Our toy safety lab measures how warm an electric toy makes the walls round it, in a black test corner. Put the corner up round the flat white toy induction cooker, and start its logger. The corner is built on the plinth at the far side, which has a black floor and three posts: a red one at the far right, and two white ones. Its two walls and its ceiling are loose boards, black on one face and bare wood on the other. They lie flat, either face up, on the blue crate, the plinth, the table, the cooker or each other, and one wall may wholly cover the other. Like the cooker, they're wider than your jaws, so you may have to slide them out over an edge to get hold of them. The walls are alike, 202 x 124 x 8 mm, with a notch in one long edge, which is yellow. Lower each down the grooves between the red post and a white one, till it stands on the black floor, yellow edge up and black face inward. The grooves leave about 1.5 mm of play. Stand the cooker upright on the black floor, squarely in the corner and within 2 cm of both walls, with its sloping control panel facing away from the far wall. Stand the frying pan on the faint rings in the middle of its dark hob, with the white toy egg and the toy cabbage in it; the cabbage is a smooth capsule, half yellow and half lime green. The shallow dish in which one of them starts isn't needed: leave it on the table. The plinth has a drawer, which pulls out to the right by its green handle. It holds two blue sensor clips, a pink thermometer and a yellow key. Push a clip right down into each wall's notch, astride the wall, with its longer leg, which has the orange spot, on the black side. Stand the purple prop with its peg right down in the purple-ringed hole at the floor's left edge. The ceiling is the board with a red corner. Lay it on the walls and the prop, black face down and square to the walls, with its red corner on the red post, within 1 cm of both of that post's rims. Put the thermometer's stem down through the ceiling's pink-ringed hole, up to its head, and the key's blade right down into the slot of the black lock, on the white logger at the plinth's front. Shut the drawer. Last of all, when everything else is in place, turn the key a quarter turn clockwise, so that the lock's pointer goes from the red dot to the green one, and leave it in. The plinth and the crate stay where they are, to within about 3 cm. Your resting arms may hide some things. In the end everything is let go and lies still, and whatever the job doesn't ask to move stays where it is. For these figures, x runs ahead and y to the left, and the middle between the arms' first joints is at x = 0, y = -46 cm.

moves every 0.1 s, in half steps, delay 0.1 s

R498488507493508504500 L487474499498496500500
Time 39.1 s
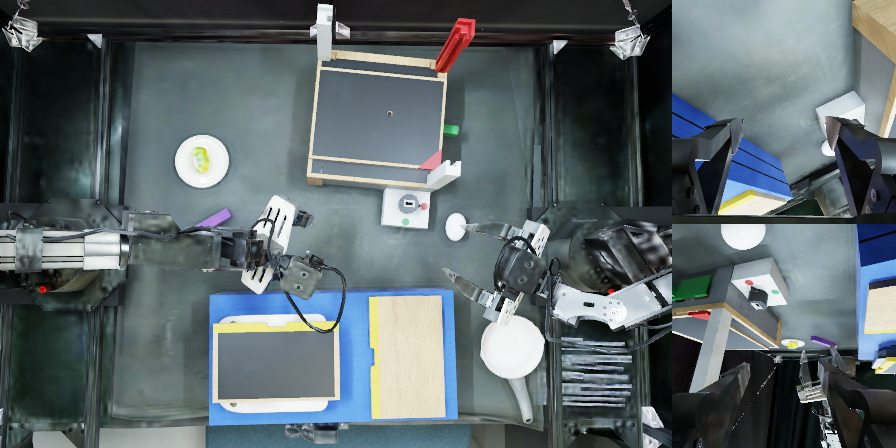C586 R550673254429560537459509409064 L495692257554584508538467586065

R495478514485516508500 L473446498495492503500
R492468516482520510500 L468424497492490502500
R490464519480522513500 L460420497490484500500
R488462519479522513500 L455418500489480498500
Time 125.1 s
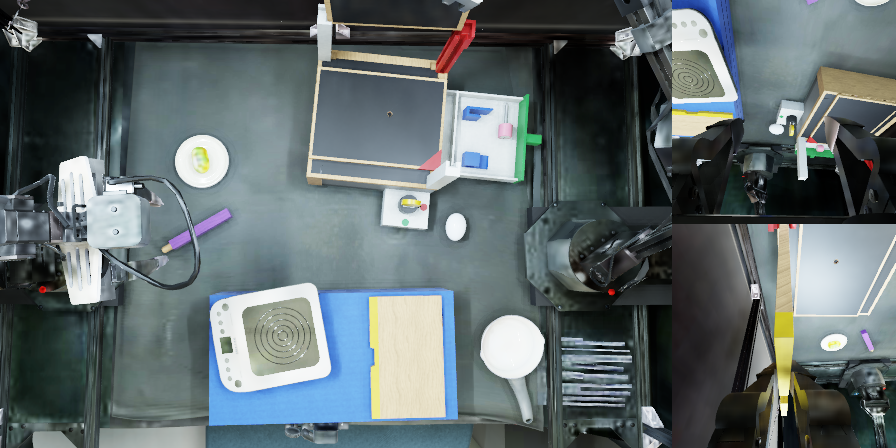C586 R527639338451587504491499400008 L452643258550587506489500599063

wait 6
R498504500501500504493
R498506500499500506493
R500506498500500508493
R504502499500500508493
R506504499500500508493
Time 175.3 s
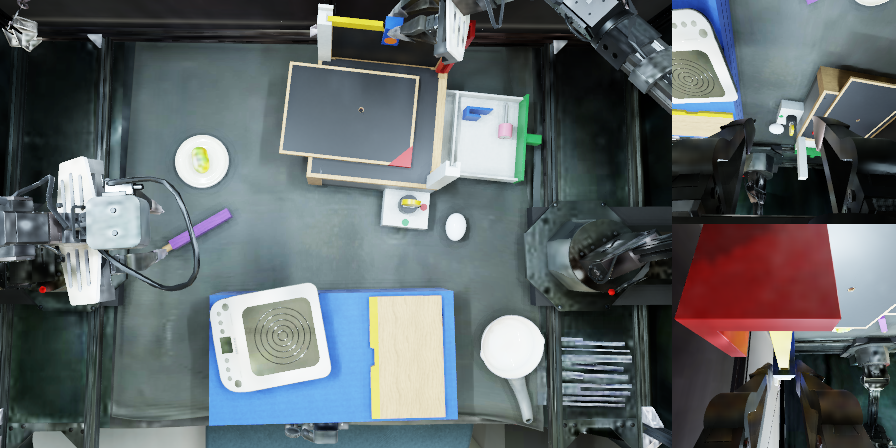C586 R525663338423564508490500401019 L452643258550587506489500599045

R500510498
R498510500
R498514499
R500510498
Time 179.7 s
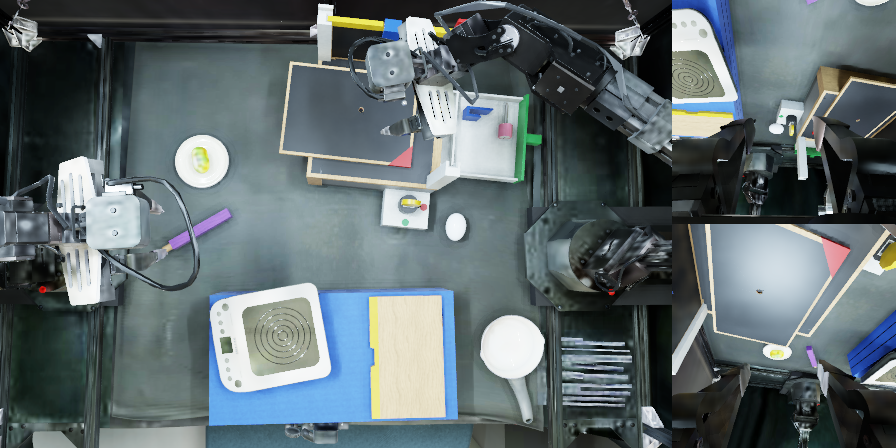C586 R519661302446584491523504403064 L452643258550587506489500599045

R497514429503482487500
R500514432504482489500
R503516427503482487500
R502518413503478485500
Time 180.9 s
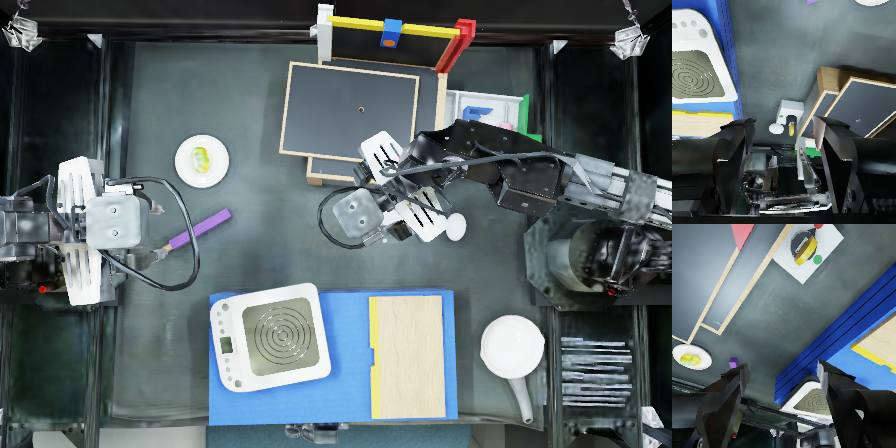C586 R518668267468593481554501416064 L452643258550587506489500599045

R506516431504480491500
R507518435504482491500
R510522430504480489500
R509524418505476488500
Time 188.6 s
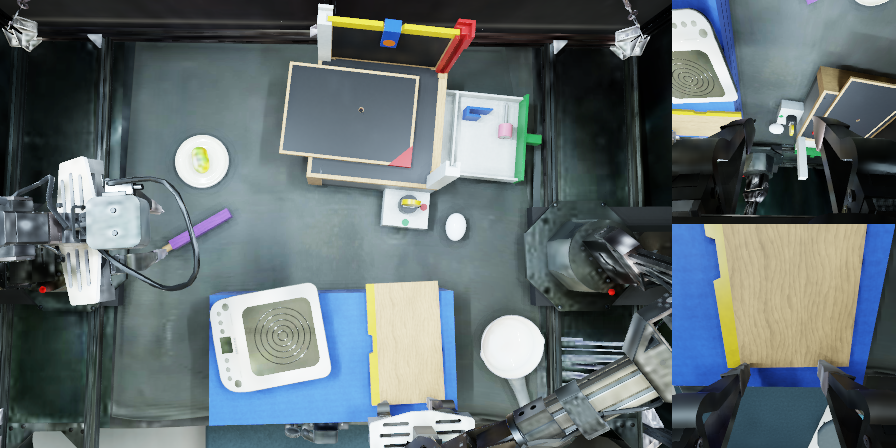C586 R535691189499600501600501502064 L452643258550587506489500599045

R499506515
R500504508
R499506506
R501506506
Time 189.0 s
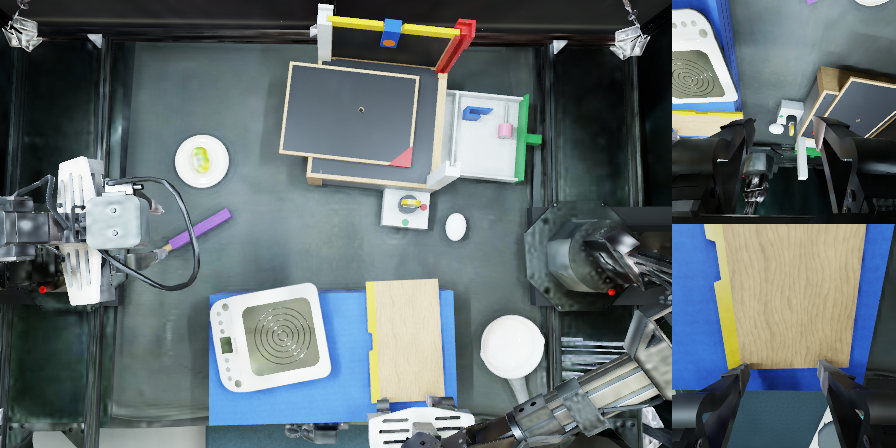C586 R535691190499600501600501501064 L452643258550587506489500599045

R501506506
R501506506
R501504504
R501504504
R501504504
R501504504
R501504504
R501504504
R499504502
R500504510
R498506519
R499506523
R501506520
R500504518
R501506520
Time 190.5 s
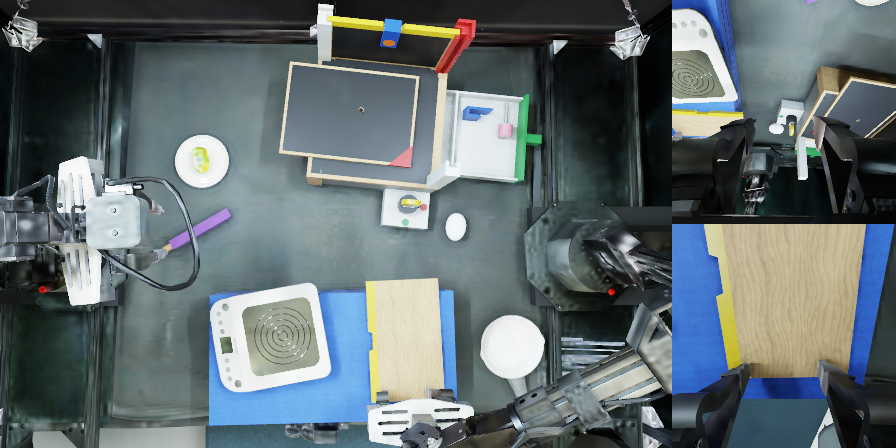C586 R535691193499600501600501501064 L452643258550587506489500599045

R499506515
R501506506
R501506504
R501506504
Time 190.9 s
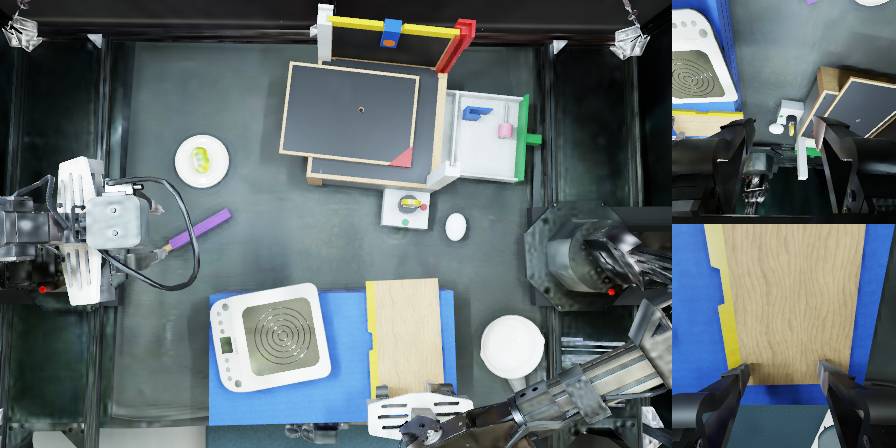C586 R535691195499600501600501501064 L452643258550587506489500599045

R500506502
R500506502
R500506502
R502506501
R500506502
R500504502
R500506502
R500506502
R500506502
R502506501
R502496500
R501486496
R502488467501498498500
R504490431
R505490410498494500500
R507488418497492503500
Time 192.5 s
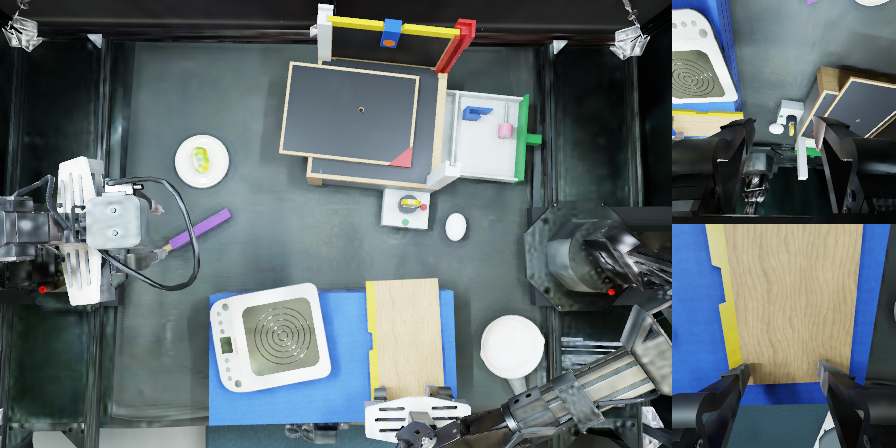C586 R535691193501600504600498500064 L452643258550587506489500599045

R505498445497494503500
R502506465
R502506473
R503504477
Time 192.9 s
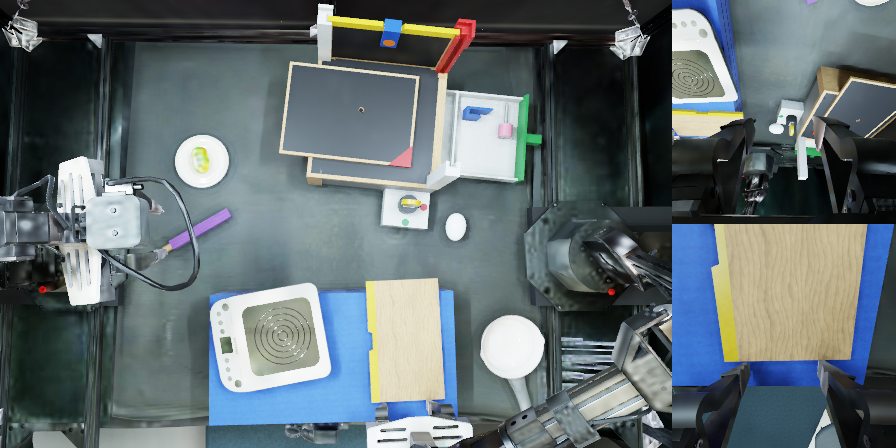C586 R535692187502600505600498503064 L452643258550587506489500599045

R504504489
R504502501
R503496505
R502494508
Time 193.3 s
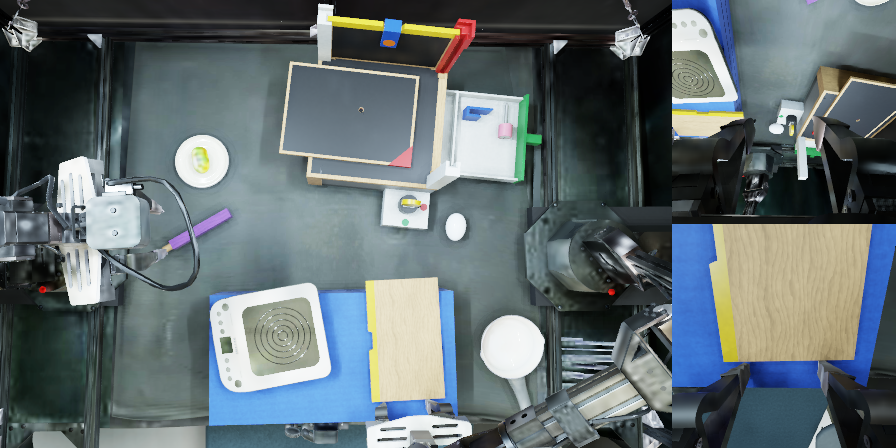C586 R535693187501600504600499503064 L452643258550587506489500599045

R502494510
R500492510
R501492512
R500494510
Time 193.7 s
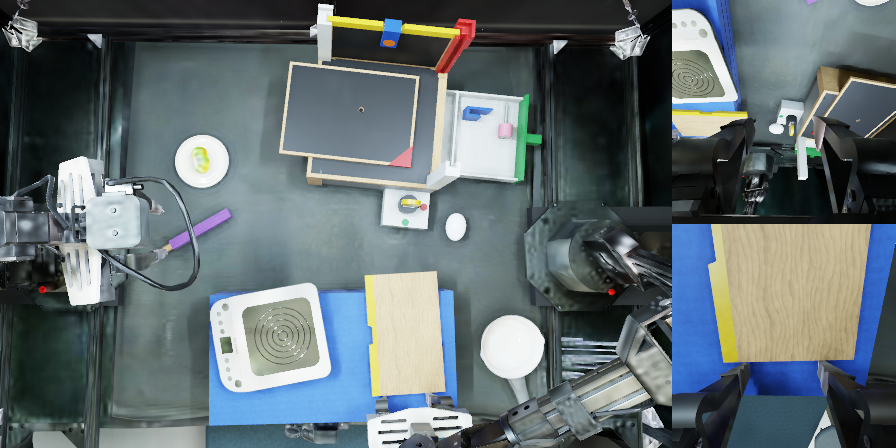C586 R535693190501600504600499503064 L452643258550587506489500599045

R499494506
R500494500
R501494498
R501494494
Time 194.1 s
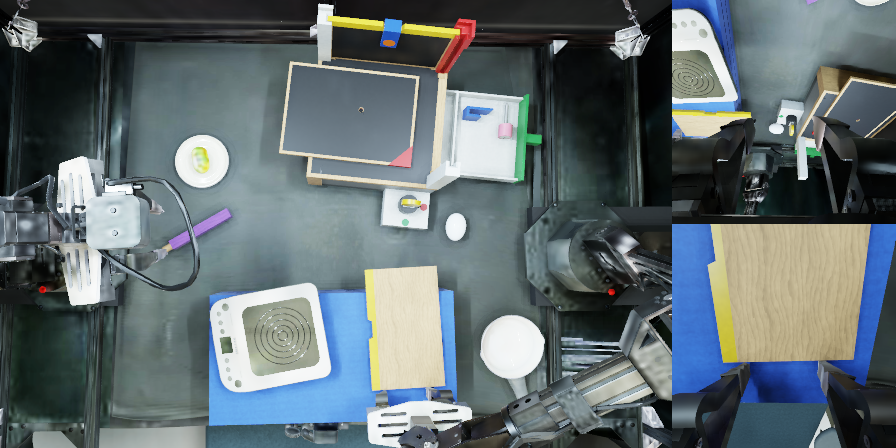C586 R535693192501600504600499503064 L452643258550587506489500599045

R501494494
R501494494
R501496494
R501494494
R501494494
R501494494
R501496496
R499496496
R499498496
hold
R500476492 L530504495486500501500
R501454485 L559510488474502502500
R500450484 L562508493473500500500
R506442499497508503500 L562506493471498499500
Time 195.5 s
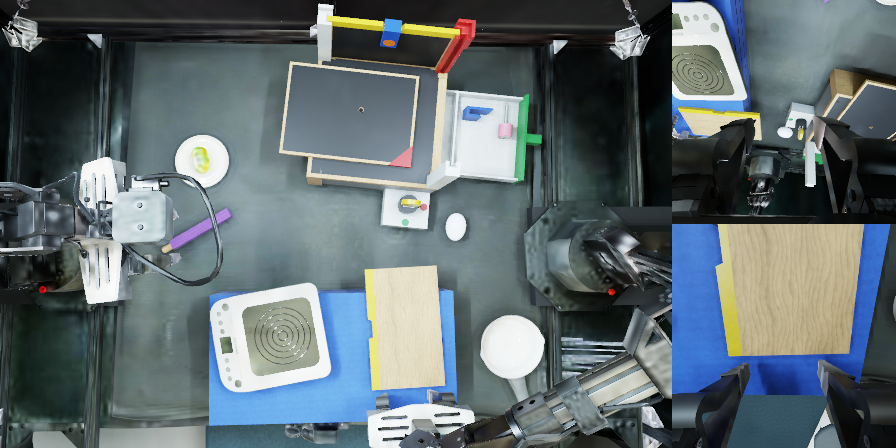C586 R535689192501600503600499503064 L457645256548588497490509599045

R512434516495520503500 L566508490468500497500
R511434520495522503500 L560508492471500499500
R515446536495528503500 L566510492467498498494
R519456547495534505500 L574514493463498499494
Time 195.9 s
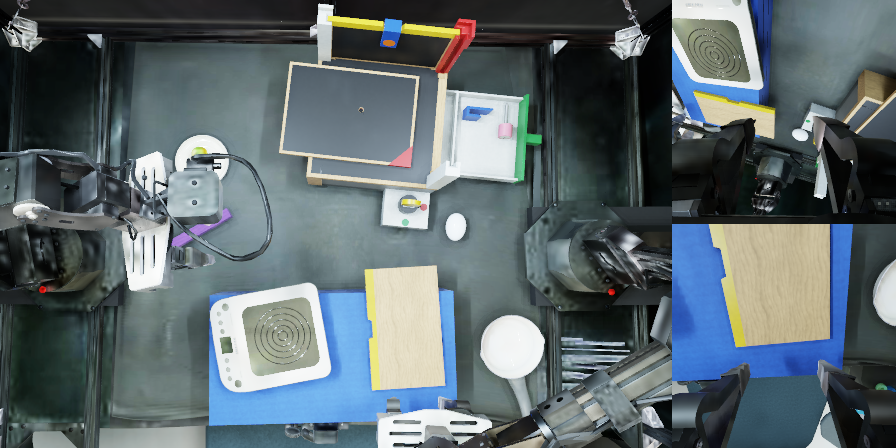C586 R537679194499600501600501493064 L467648254547586482489526596044

R515470538495528503500 L556510495472498496500
R518476539495528503500 L556512495470498497500
R521478544495534503500 L566514492464498496500
R517484537497528503500 L553512498472498496500
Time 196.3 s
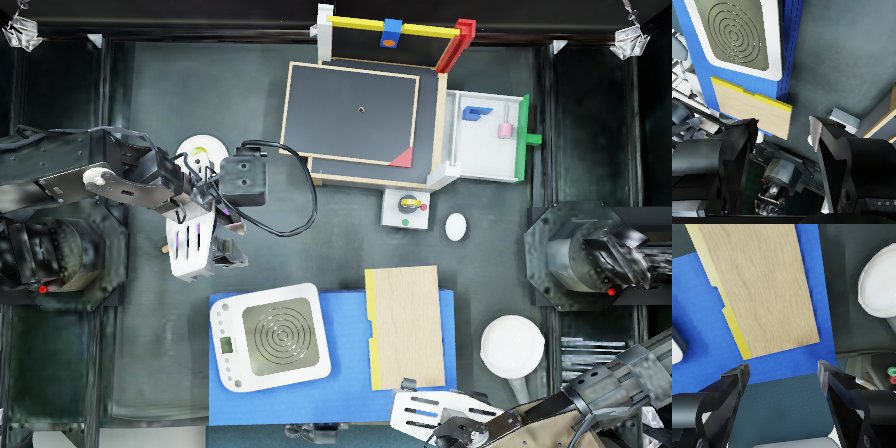C586 R540672200495600497597504475064 L477652252546582466489544589040

R518484539497528503500 L553514498470498497500
R520482542495532503500 L563518495466498496500
R517486535496528501500 L551514498472498496500
R517486537494528501500 L553516500470496497500
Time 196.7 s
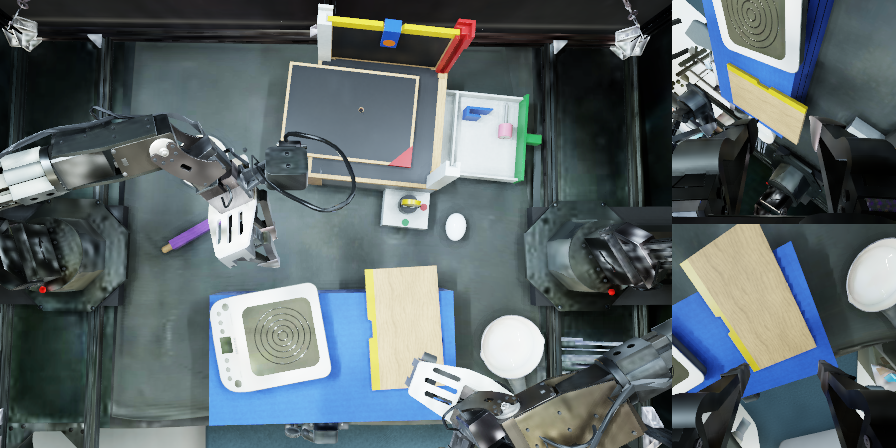C586 R543667207491599495590506458064 L487658251546574451487560579040

R524484541494532501500 L559522498466496496500
R519488537496528501500 L547516499472498494500
R519488537497528503500 L548520501470496495500
R522486540496532501500 L557524499466496494500
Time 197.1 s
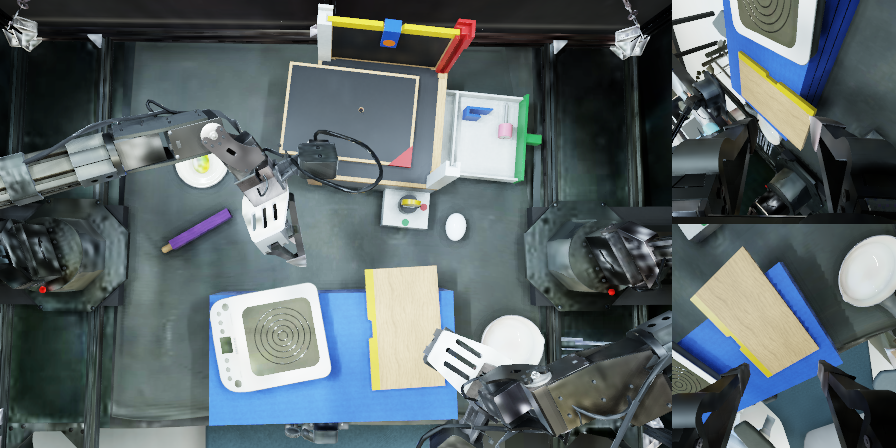C586 R547663214487599493582506443064 L496664250547565440486573567040

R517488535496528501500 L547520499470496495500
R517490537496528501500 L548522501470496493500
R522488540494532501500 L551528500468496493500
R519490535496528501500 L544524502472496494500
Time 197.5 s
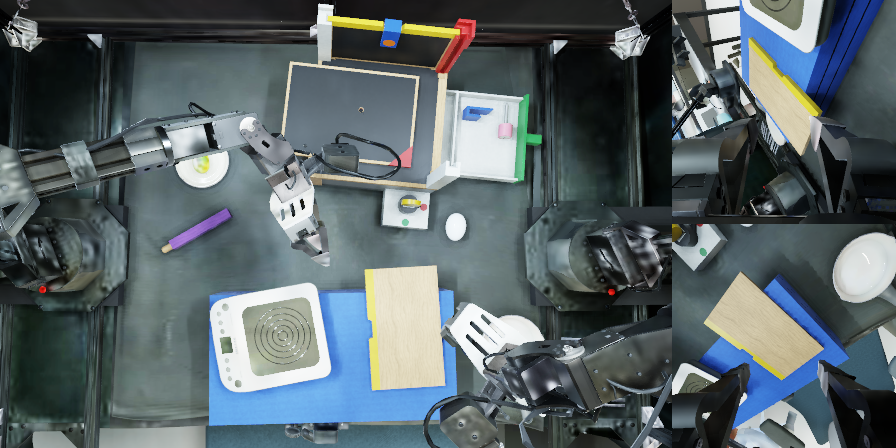C586 R550659220483598492570506429064 L504671249548553430485584552040

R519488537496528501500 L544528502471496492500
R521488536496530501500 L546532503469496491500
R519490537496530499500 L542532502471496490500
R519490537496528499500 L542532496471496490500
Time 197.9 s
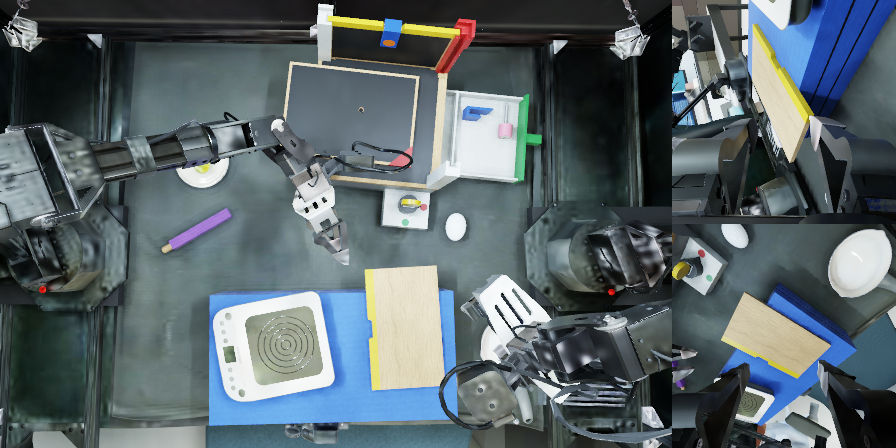C586 R554654226478597491557505418064 L511681248550539423484592537040

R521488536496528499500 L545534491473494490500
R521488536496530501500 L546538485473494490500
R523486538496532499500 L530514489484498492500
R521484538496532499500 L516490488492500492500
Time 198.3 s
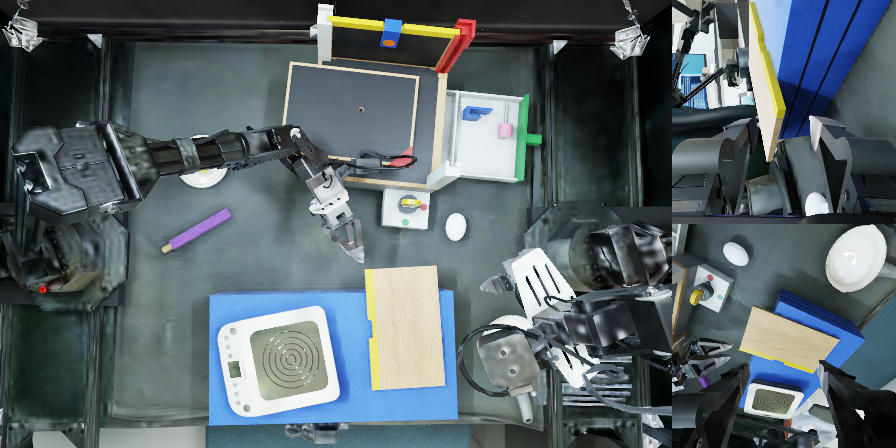C586 R558650232473596491541503409064 L518691248554526420485596522040

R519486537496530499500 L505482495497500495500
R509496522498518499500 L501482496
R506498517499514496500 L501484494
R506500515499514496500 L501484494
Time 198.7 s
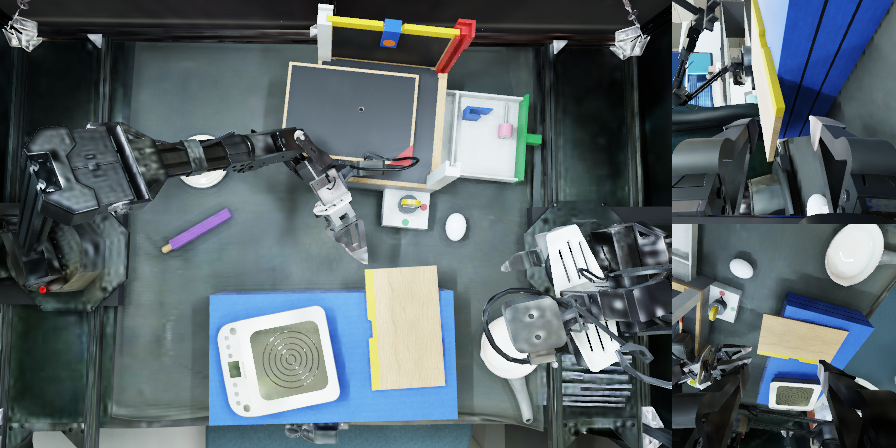C586 R562646238470595492528501404064 L519691247554524420486597520040

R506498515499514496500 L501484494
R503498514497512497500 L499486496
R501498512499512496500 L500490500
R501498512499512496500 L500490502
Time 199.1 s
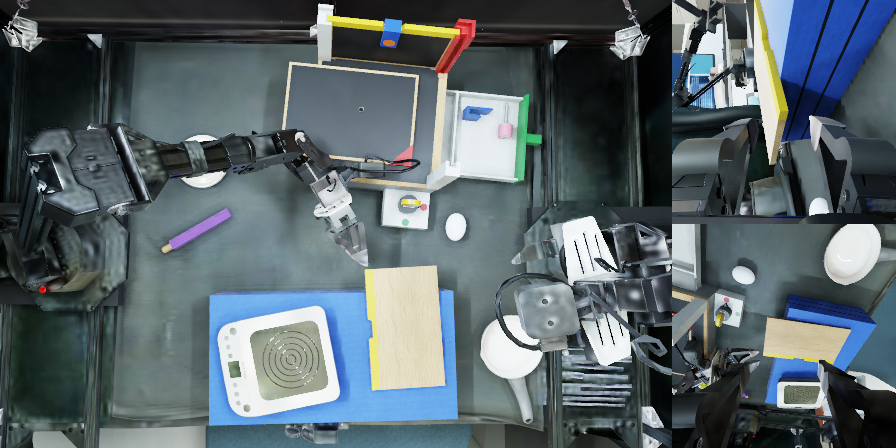C586 R564644240469595493522500402064 L519691246554523419487597519040

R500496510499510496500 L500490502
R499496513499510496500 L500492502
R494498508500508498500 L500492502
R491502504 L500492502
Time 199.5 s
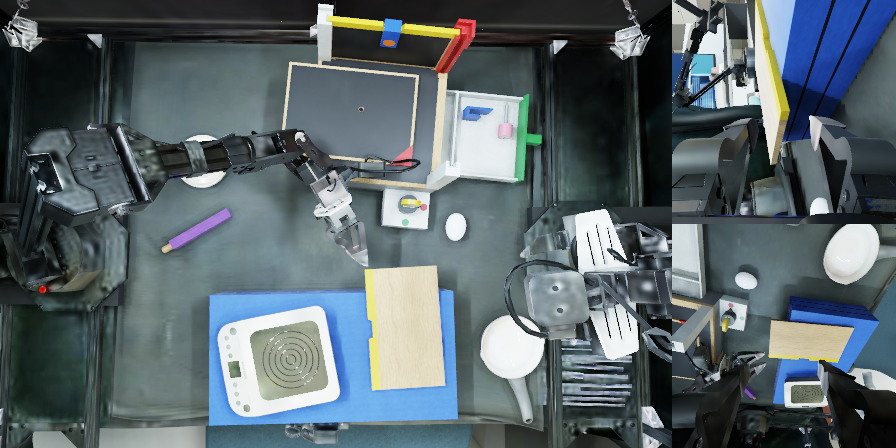C586 R566643242468595494516499401064 L519690246554523419487597519040

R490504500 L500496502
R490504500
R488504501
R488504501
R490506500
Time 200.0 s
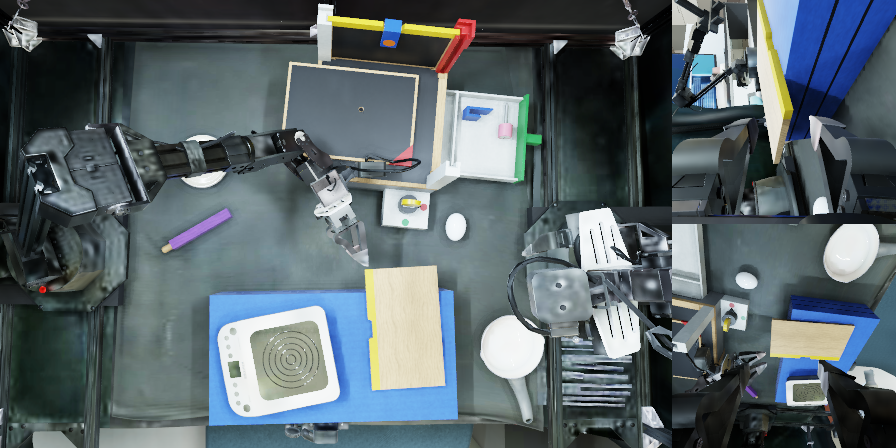C586 R566643242468595494515499401064 L519690246554523419488597519040

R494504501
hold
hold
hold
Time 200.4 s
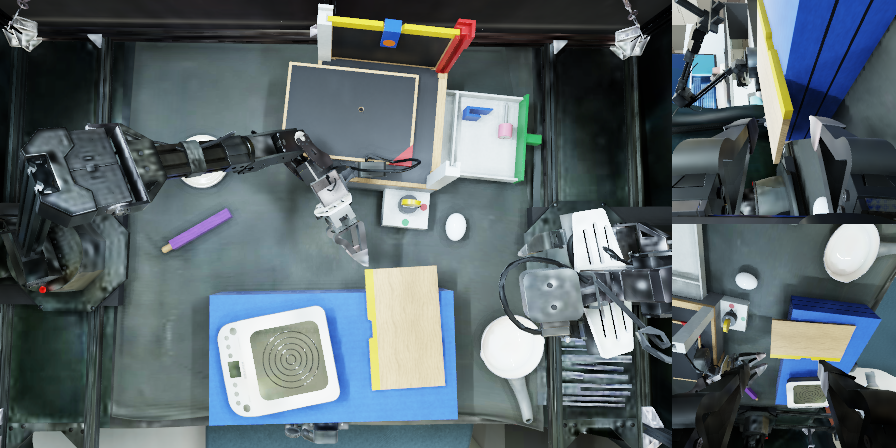C586 R565643242469595494515499401064 L519690246554523419488597519040

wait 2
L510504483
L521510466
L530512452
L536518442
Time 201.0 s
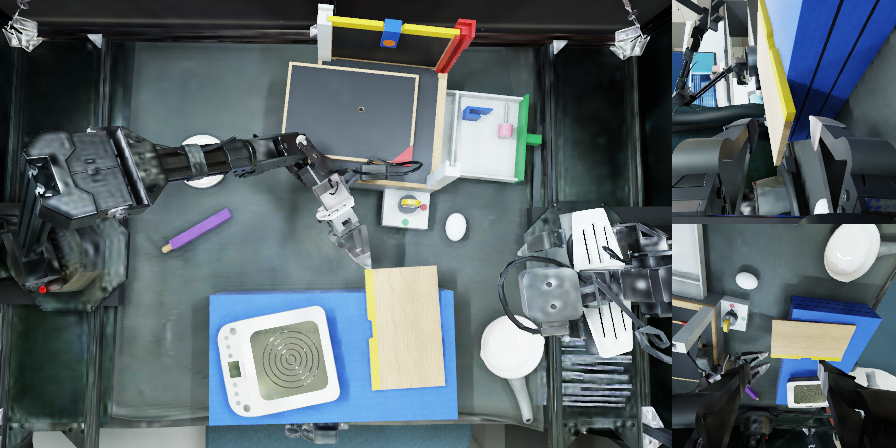C586 R565643242469595494514499401064 L521689244555523419488597519040

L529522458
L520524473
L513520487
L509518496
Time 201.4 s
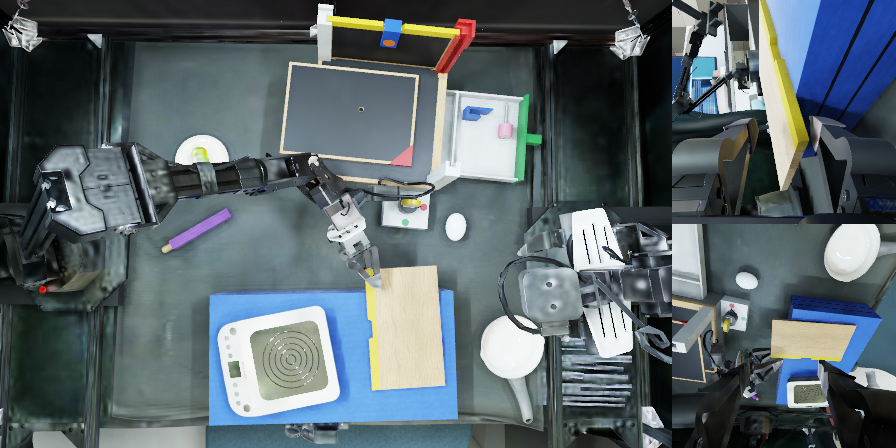C586 R565643242469595494514499401064 L525690236554523419489597520040

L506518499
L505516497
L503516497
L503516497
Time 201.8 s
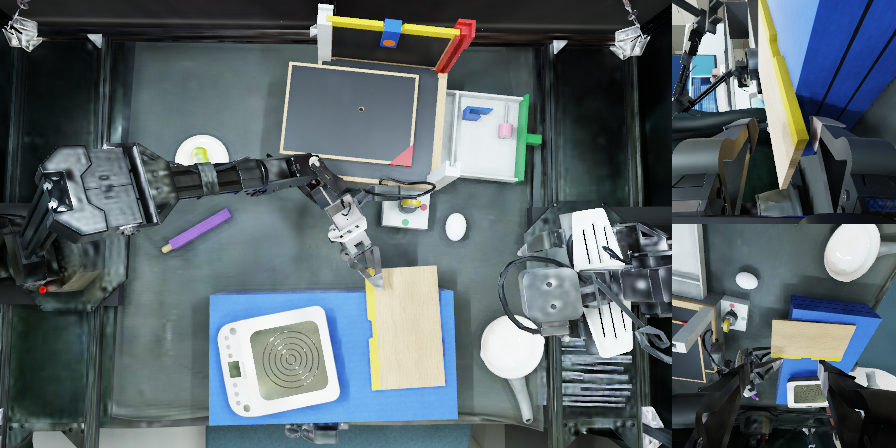C586 R565643242469595494514499401064 L526690237555523419489597520040

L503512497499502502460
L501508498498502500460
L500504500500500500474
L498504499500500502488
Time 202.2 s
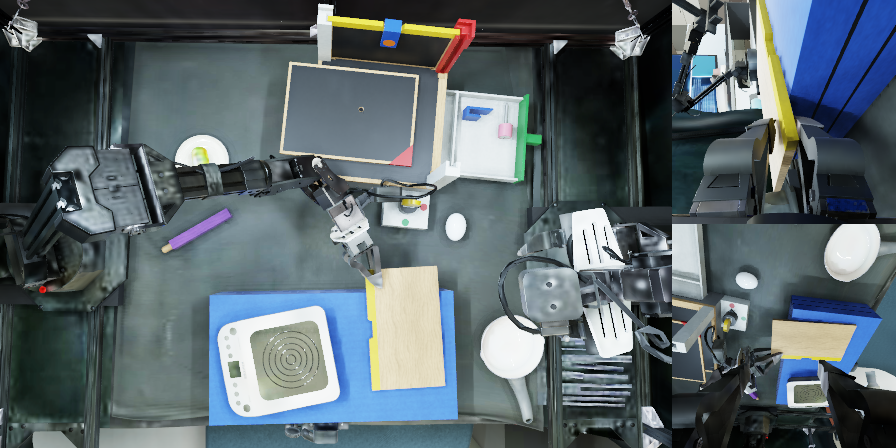C586 R565643242469595494514499401064 L526691236554522419488598519012

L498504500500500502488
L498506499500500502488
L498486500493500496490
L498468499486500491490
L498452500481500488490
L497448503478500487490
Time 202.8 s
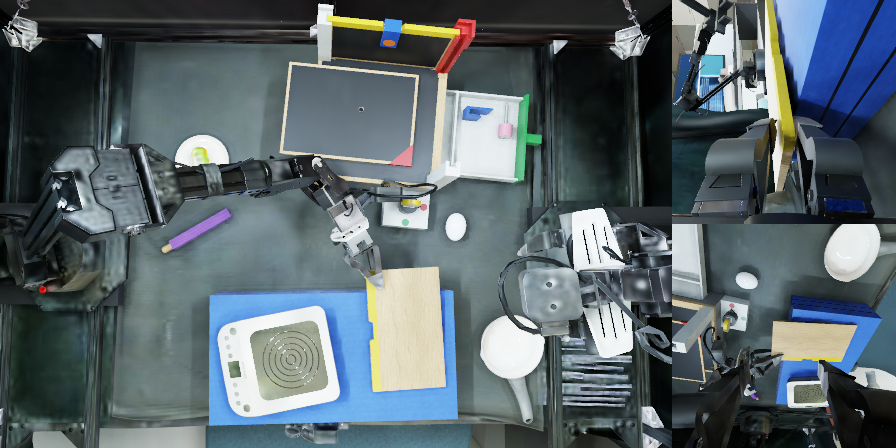C586 R565643242469595494514499401064 L527689236554517418491599514010

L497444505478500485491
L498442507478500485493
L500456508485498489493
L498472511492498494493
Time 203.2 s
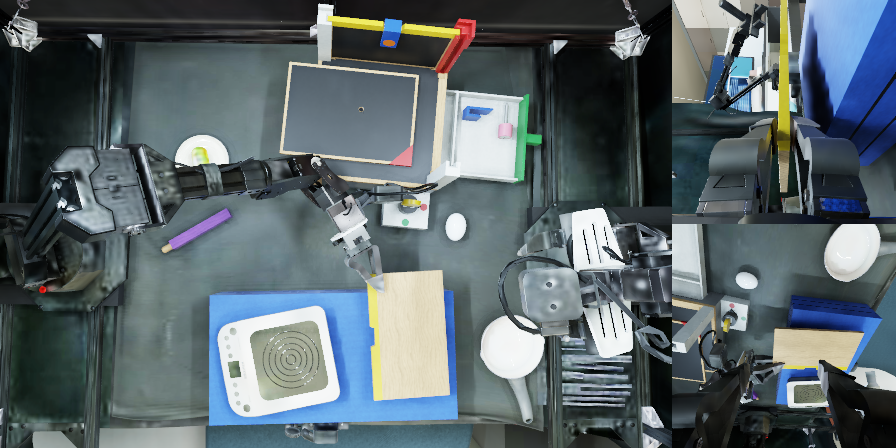C586 R565643242469595494514499401064 L526681234554504416498600503008

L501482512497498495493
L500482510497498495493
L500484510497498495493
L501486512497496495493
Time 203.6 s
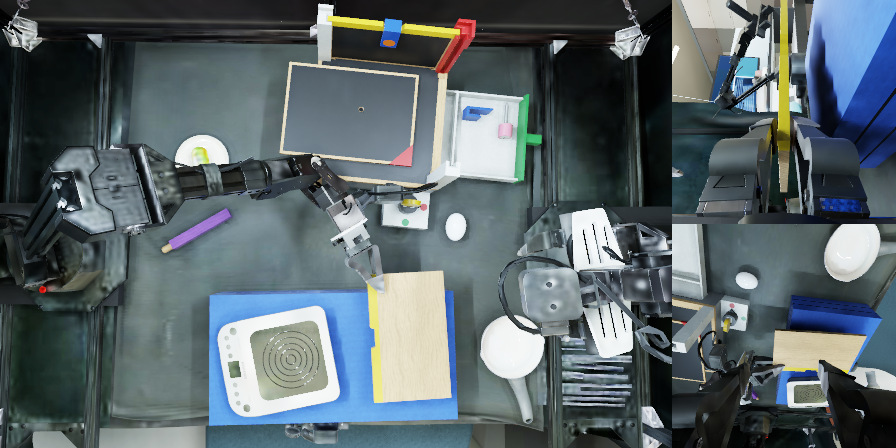C586 R565643242469595494514499401064 L526680234554502416499600502008

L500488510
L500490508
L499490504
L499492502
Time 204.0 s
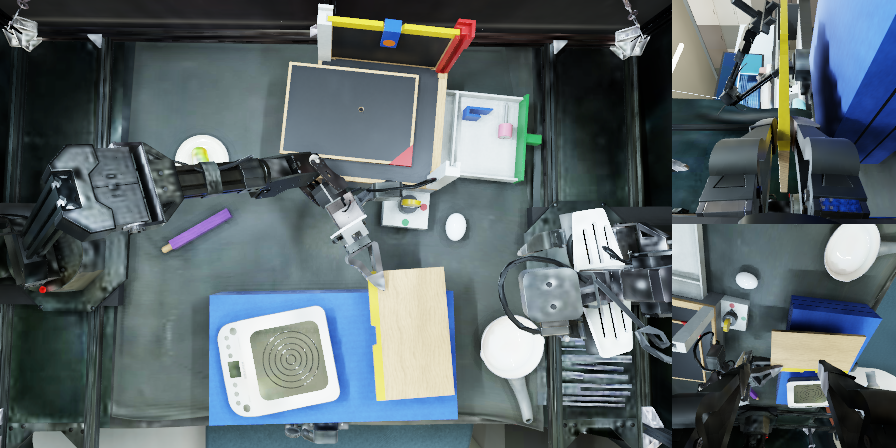C586 R565643242469595494514499401064 L526679236555500417500600500008

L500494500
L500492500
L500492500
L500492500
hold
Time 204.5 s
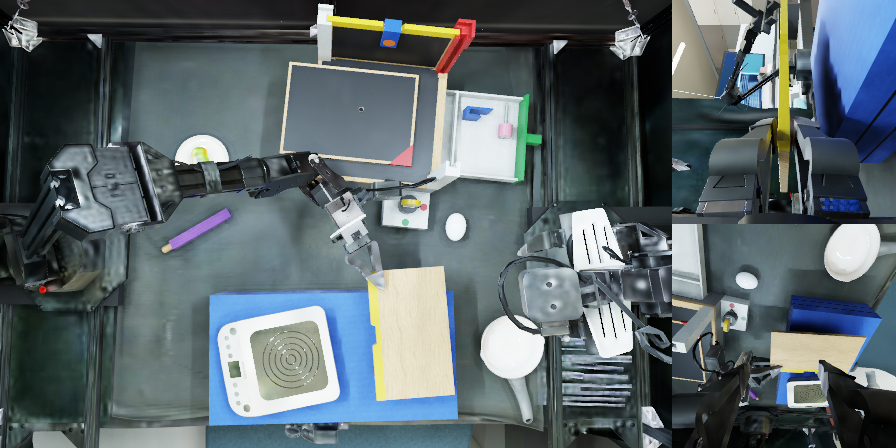C586 R565643242469595494514499401064 L526679236555500417500600500008

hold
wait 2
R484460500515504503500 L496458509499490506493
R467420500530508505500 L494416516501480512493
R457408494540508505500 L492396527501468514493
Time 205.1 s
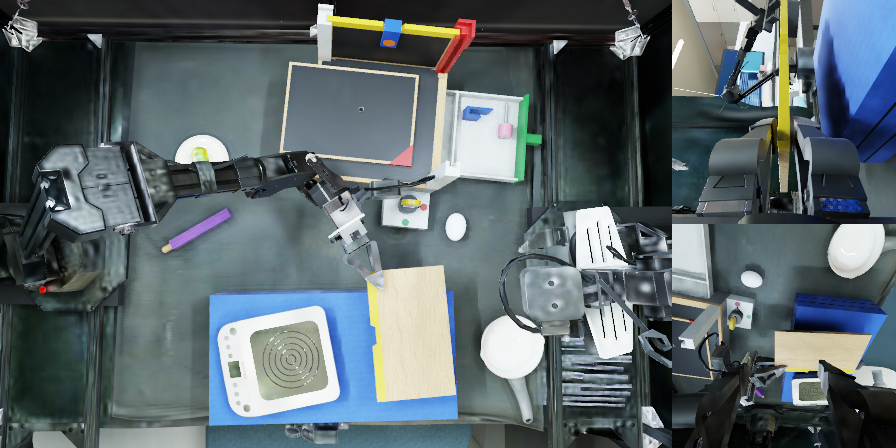C586 R564639243468595500511504401064 L526675236558501418498600500008

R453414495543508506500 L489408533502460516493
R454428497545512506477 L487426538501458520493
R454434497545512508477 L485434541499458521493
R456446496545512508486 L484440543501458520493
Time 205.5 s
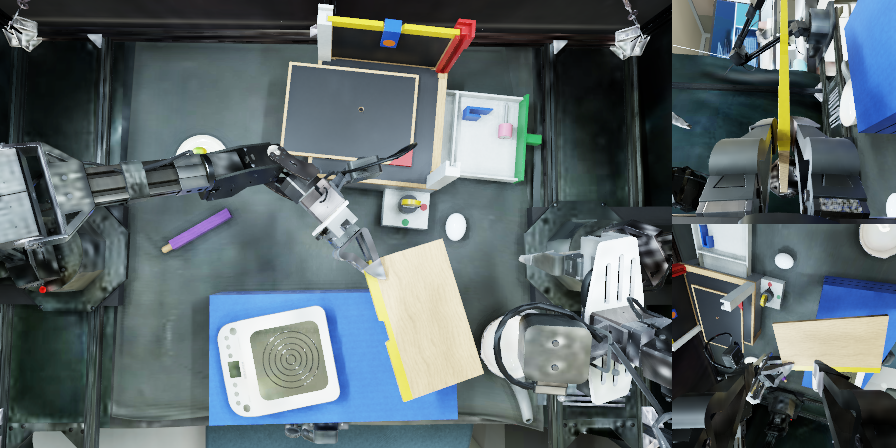C586 R556625242466591525506528404050 L523657242574508433489599500008

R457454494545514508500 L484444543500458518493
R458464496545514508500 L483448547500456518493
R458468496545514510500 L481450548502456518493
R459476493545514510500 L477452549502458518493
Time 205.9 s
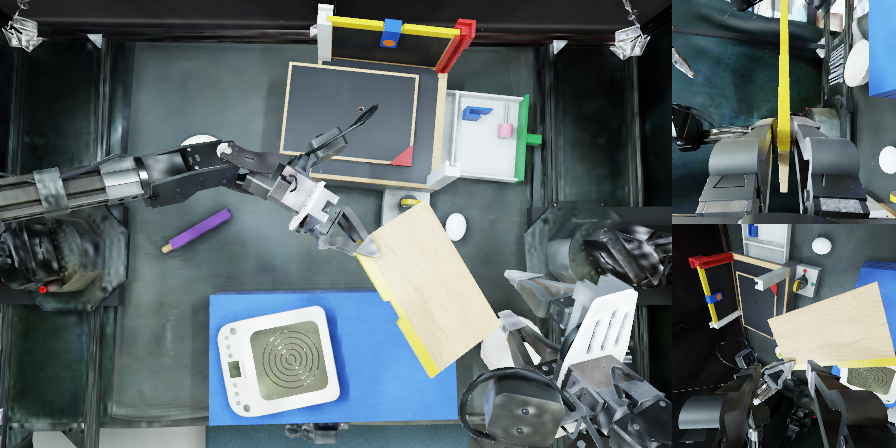C586 R548618241466582547499550413042 L520647250586515452481598496008

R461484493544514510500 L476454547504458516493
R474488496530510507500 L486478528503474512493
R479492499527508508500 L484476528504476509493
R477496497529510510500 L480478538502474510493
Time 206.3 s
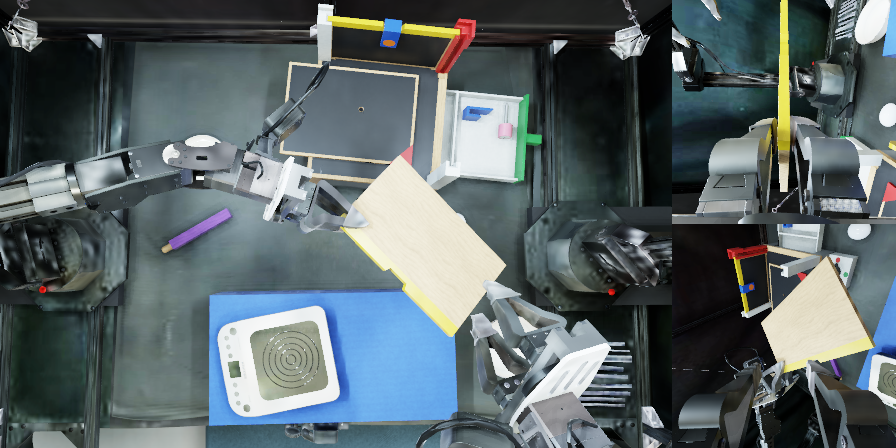C586 R541616240468565569492570429042 L515635260595522476476597491008

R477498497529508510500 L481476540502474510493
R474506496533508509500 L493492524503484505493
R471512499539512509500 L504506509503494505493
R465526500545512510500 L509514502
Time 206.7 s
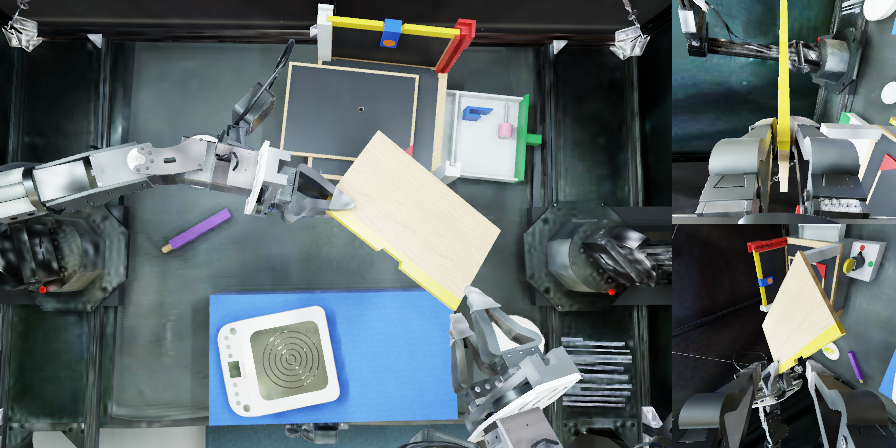C586 R536617239469551580486581443042 L511630265596524487475596488008

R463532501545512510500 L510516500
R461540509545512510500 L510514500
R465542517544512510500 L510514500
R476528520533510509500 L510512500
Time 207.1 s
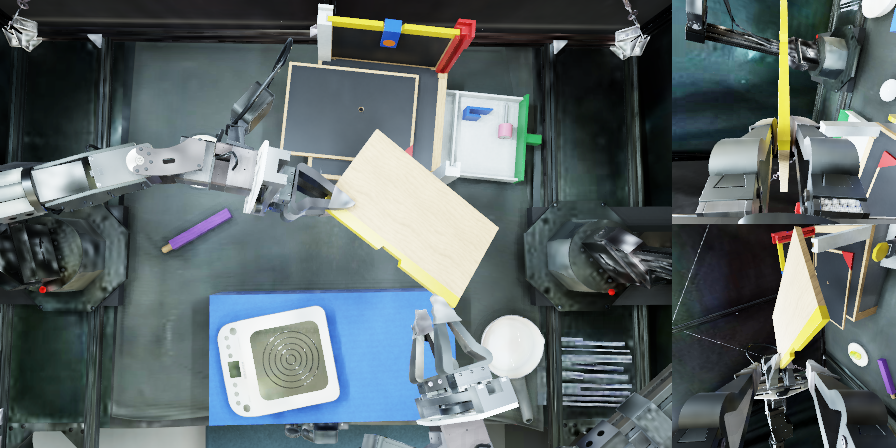C586 R528625238473528592480592466042 L511630265596525488474596489008

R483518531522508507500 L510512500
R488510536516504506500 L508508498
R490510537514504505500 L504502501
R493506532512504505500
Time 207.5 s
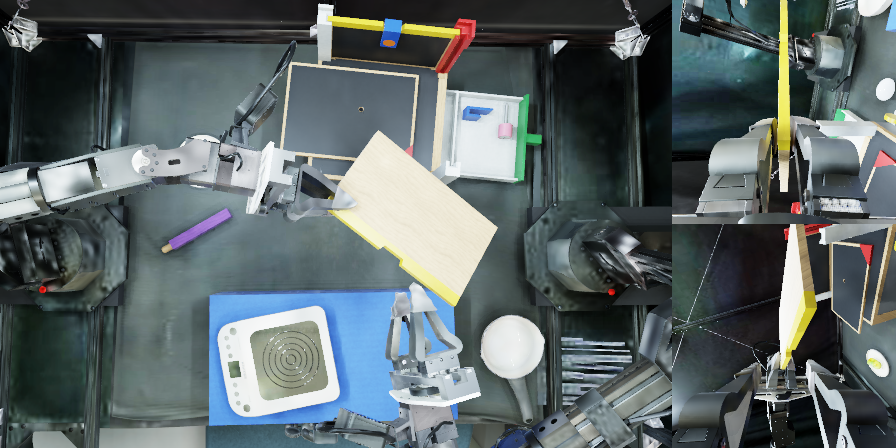C586 R525629242476517596478595478042 L511632265596526488472595489008

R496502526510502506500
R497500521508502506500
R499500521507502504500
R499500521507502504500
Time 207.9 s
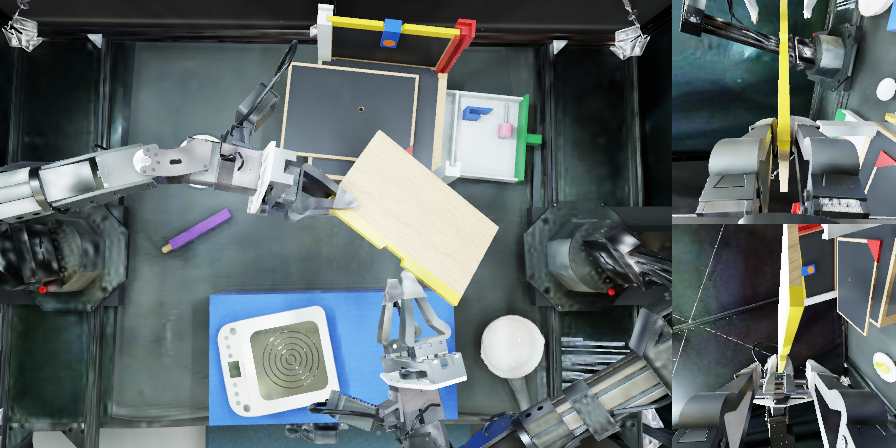C586 R523632245477512597477596482042 L512632265596526488472595489008

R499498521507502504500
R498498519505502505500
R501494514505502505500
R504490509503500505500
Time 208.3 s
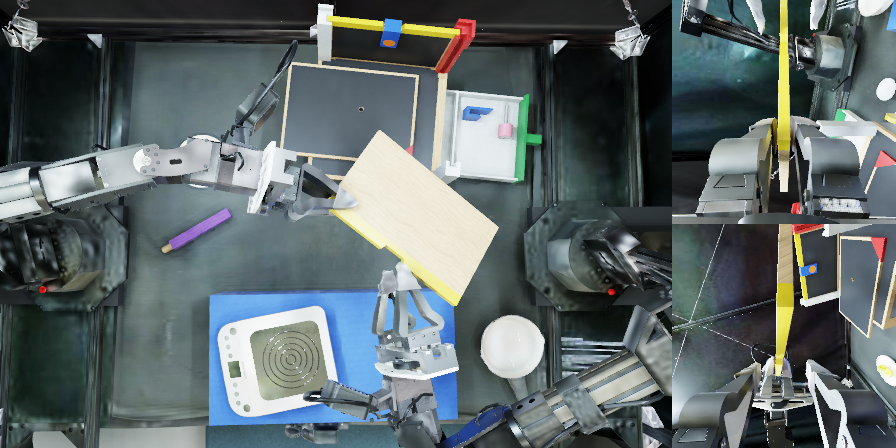C586 R522633248478510597477596485042 L512632265596526488472595489008

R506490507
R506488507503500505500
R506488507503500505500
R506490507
